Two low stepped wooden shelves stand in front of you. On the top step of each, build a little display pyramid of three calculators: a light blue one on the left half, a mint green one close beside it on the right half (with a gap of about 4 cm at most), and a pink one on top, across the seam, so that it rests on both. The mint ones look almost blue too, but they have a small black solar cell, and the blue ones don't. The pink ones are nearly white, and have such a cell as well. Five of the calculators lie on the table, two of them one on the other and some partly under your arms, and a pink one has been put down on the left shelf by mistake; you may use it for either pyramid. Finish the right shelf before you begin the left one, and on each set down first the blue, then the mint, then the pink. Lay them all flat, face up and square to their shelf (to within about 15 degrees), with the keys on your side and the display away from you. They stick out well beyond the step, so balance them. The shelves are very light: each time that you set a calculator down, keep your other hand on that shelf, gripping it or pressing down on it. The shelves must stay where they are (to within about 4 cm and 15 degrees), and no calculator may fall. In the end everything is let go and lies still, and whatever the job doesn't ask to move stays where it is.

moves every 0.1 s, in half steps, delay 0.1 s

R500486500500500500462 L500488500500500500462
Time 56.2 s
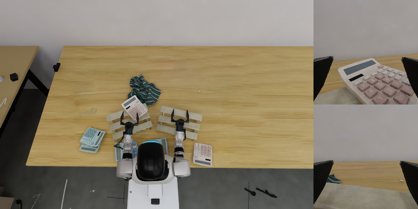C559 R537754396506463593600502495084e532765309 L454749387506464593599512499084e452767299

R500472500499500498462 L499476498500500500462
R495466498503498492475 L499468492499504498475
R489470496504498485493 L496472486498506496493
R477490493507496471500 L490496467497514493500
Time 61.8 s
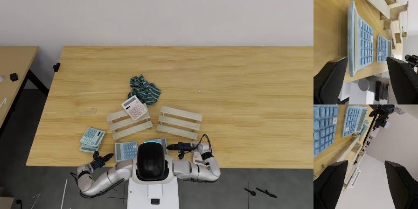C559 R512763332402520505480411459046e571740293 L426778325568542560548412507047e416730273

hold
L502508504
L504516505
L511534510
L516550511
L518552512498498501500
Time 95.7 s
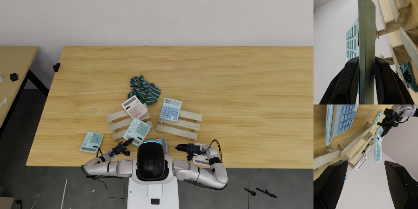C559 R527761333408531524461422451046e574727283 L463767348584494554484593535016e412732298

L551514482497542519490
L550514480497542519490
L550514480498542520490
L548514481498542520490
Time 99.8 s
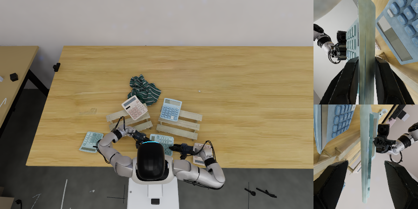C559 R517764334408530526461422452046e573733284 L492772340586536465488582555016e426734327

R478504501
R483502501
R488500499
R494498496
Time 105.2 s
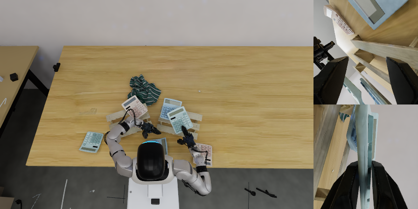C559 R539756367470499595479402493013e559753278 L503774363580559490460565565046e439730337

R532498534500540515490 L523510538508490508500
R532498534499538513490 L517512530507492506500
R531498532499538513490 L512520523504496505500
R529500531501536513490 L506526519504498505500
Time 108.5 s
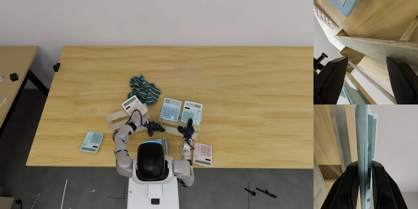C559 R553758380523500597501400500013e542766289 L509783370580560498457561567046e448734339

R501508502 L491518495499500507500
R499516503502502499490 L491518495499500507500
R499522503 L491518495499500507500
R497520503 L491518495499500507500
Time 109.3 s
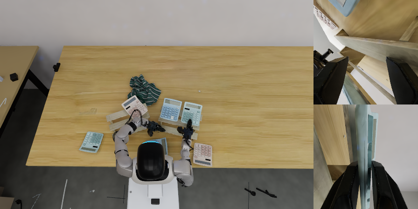C559 R553763380524499597500400500013e541766289 L509783370580560498457561567046e448734339

R496512502 L491518495499500507500
R498510501 L491518495499500507500
R498508501 L491518495499500507500
R498506501 L491518495499500507500
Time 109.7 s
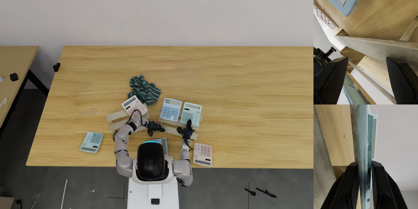C559 R553764381525499597499400499013e541766290 L509783370580560498457561567046e448734339

L491518495499500507500
L491518495499500507500
L491518495499500507500
L491518495499500507500
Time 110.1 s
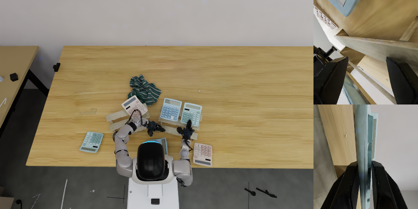C559 R553765381525499597499400499013e541766290 L509783370580560498457561567046e448734339

L491518495499500507500
L491518495499500507500
L491518495499500507500
L491518495499500507500
L491518495499500507500
L491518495499500507500
L491518495499500507500
R500500500500500500534 L491518495499500507500
R500500500500500500534 L491518495499500507500
R500502500497500499527 L491518495499500507500
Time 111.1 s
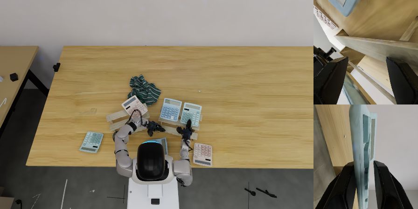C559 R552764381525498597500400498038e540766290 L509783370580560498457561567046e448734339

R500504500497500499508 L489518496499500507500
L491518495499500507500
L491518495499500507500
L491518495499500507500
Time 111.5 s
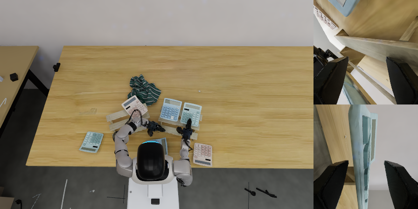C559 R552765381525499597500400499045e540766289 L509783370580560498457561567046e448734339

R499500494 L491518495499500507500
R497500488 L491518495499500507500
R493500475 L491518495497500508500
R490502463 L491518495499500507500
R490500456 L491500495499500507500
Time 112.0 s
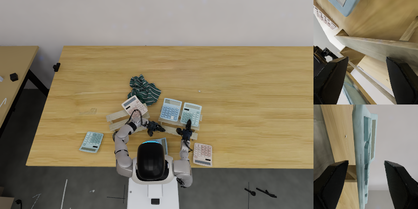C559 R551765377524500597499400500045e540766286 L509783370580560498457561567046e448734339

R490496456 L491482495499500507500
R489496459 L489456496496496506500
R489496461 L493430499497494499500
R494496472 L502432504500488485500
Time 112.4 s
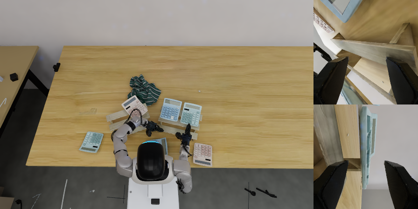C559 R550765371524499597499400500045e539765280 L505782369575566499450558565046e445733339

R498498481500500500500 L504448509502484475500
R504502489495496498500 L497470514502474469500
R509506490490494498500 L492474521504468465500
R510508493486494497500 L491472524506464463500
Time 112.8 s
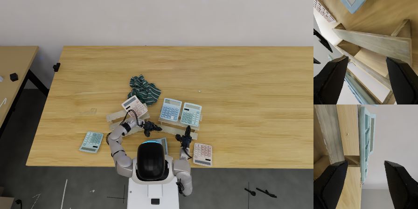C559 R549765368523500597498400500045e539764277 L502779370580560507448563557046e438734336

R514510492486496497500 L490470526508464464500
R512510493485496496500 L490468526508464464500
R512510493485496496500 L485466526508462464500
R512510493485496496500 L483464527508462464500
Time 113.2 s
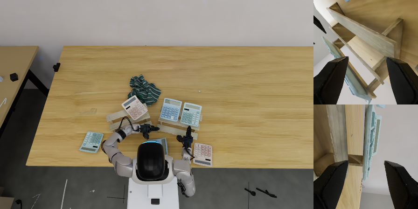C559 R551766367520507598495400508045e542762276 L498780371585546525447572545046e431741328

R512510493485496496500 L480464529509462466500
R512510493485496496500 L479462527510460467500
R510510493485496496500 L474464526510460467500
R512510493483496496500 L474460525510460467500
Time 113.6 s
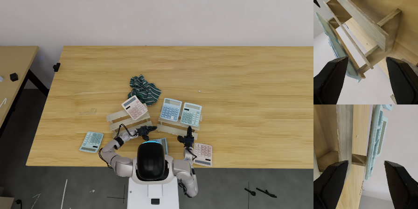C559 R551767367516515598491402517045e546761275 L493779373583531547451581532046e427747319

R512510493483496496500 L471462524508460468500
R512510493485496496500 L469460520508460468500
R512510493485496496500 L467462519506458469500
R511510491485498496500 L469460518506458469500
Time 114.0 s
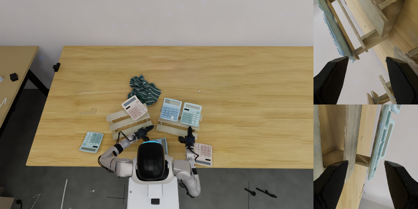C559 R552768366513523597488404524045e549760275 L489778374575521563456587523046e426751312

R510508493485498496500 L468460516506458469500
R510510493485498496500 L465460515507458471500
R512508493484496494500 L462460512507458471500
R510506493484496494500 L460460509506458473500
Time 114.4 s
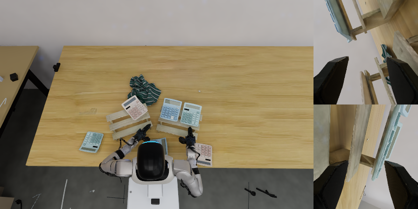C559 R553770366511531594485407532045e551758276 L484776376559511580466593512046e428755305

R511506495485496496500 L461460506506458473500
R511508495485498496500 L460458504506460473500
R511506495487498495500 L460458504506460473500
R511504495487498495500 L460460502505460476500
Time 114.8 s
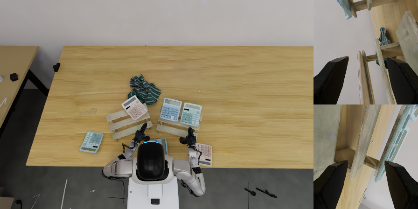C559 R553772365509540591480411541045e555756276 L477772376537505593480598503046e432760299

R511504495487498495500 L463462501506462478500
R510502498491498495500 L471468499506472484500
R510502498492500497500 L476470500505476487500
R510502498495500498500 L480474498506480489500
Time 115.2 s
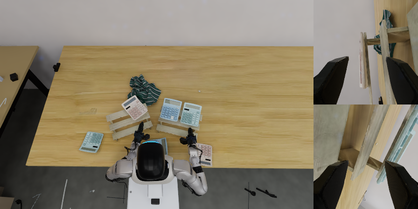C559 R553773364508545589477414546045e557755277 L472769376520504598489599499046e436762296

R512500497494500496500 L479474496505480487500
R512500497494500496500 L479476496504480489500
R512500497 L486476497505486491500
R510500498496500500500 L486476497506486493500
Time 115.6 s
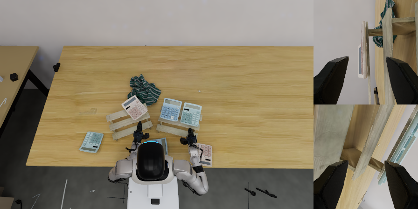C559 R554773364508548587475416548045e558755278 L470768376511503599495600497046e438764295

R510500498495500498500 L486478497505486491500
R511498500 L489480496506488493500
R511498500 L494482496507494495500e513506490
R511498500 L497484497505496498500
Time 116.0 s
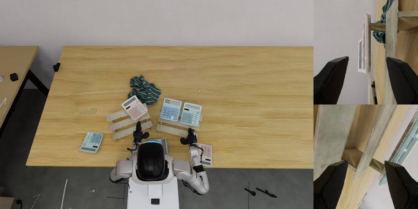C559 R554773364507550586474417550045e558754278 L468767376504504600498600496046e440765294

R510498498 L499484498505498498500
R508498499 L500482500508500499500
R505500498 L501484497508500499500
L501488497
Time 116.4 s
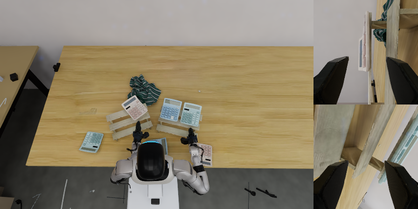C559 R555773364508550586474417550045e559754278 L468765376504502600499600498046e441765293

L499494498
L500496500
hold
hold
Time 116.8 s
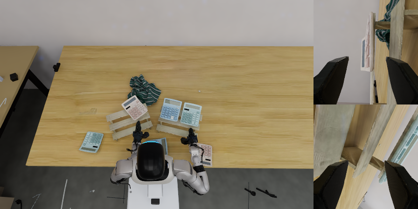C559 R555773364508550586474417550045e559754278 L468765376504501600499600499046e441765293

hold
hold
L500502509
L500504515
L500508535
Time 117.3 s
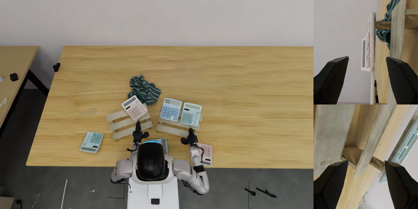C559 R555773364508550586474418550045e559754278 L467765376504500600499600500046e441765294

L501512548
L498512555498500501500
L498510551
L497508538
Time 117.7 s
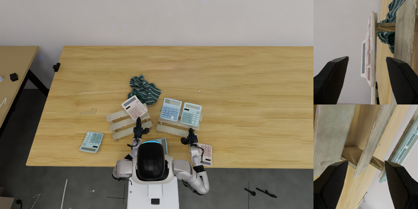C559 R555773364508550586474418550045e559754278 L468765385504499600498600501046e443765300

L498506531
L499506529
L499502529
L500502524
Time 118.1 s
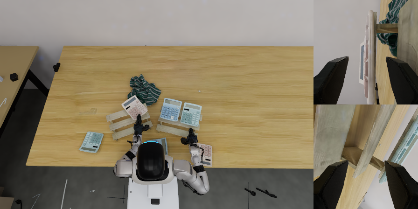C559 R555773364508550586474418550045e559754278 L468766390504500600498600500046e444764304

L499500522
L498500516
L498500516
L499500518
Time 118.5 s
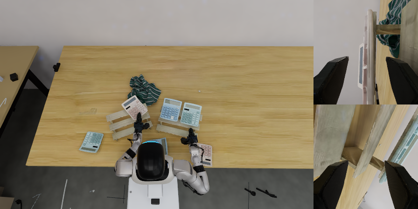C559 R555773364508550586474418550045e559754278 L468766393504500600498600500046e445764307

L500498520
L499498513
L499498507
L500496504
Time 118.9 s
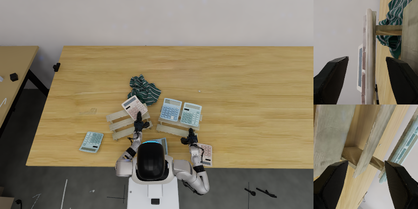C559 R555773364508550586474418550045e559754278 L468766394504500600498600500046e445764309

L500496504
L500496504
L500496504
L499498503
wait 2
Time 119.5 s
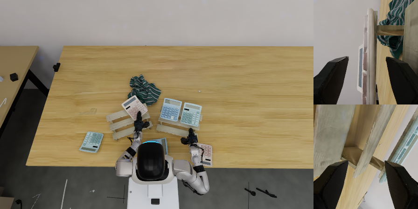C559 R555773364508550586474418550045e559754278 L468766395504500600498600500046e445764309

hold
L501500502500500500460
L500500500500500500460
L500500500500500500467
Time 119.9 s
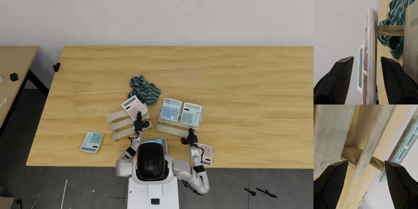C559 R555773364508550586474418550045e559754278 L468766395504500600498600500023e445764309

L500500500502500499487
L500500500502500499490
L500500500500500500490
L500500500500500500490
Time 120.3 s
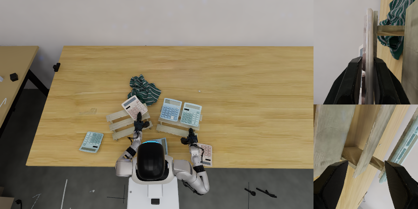C559 R555773364508550586474418550045e559754278 L468766395504500600499600500012e445763309

L500482500
L500464500
L510444498503504501490
L518430496505506502490
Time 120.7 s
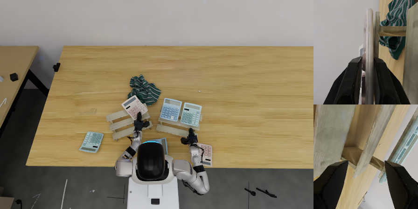C559 R555773364508550586474418550045e559754278 L468764395504502600500600498012e444763309

R500502500 L547446488505520502490
R501506502 L569464483507530501490
R501506502 L560480487505526502490
R500510500 L568486486505528502490
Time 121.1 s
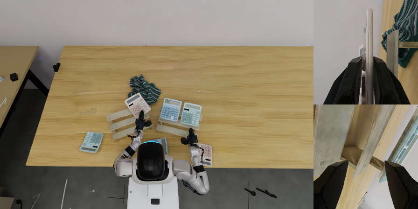C559 R555773364508550586475418551045e559754278 L477757393517500599499600500012e443762311

R498512501 L573484483505530502490
R498514501 L569488483504530500490
R498516501 L573486481506530499490
R496518500 L578488479506532499490
